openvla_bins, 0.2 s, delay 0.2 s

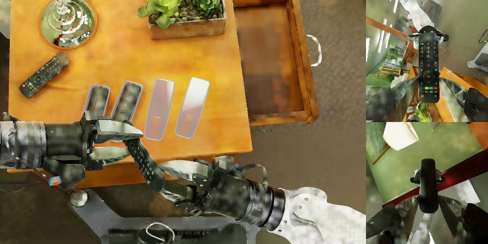R -39 97 777, -94 -30 -19, -34 66 67, 42. L -93 36 809, 89 1 45, -35 64 68, 42. Camera 1099, 0 -29 -96

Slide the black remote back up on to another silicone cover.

128 128 128 128 128 128 0 127 128 128 128 128 129 145
